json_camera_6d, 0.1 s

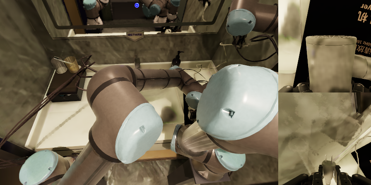R 487 -233 687, 47 39 79, -52 85 -10, 26. L 338 163 823, 0 70 72, 100 -6 6, 66. Camera 777, 1 -60 -80
{"right": {"position": [0.487, -0.233, 0.687], "rotation": [0.708, 0.365, -0.605, -0.523, 0.846, -0.101], "gripper": 0.026}, "left": {"position": [0.338, 0.163, 0.823], "rotation": [-0.081, -0.713, 0.697, 0.997, -0.058, 0.057], "gripper": 0.066}}

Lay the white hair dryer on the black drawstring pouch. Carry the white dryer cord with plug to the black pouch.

{"right": {"position": [0.487, -0.233, 0.687], "rotation": [0.708, 0.366, -0.605, -0.523, 0.846, -0.100], "gripper": 0.000}, "left": {"position": [0.338, 0.164, 0.824], "rotation": [-0.081, -0.713, 0.696, 0.997, -0.059, 0.056], "gripper": 0.026}}
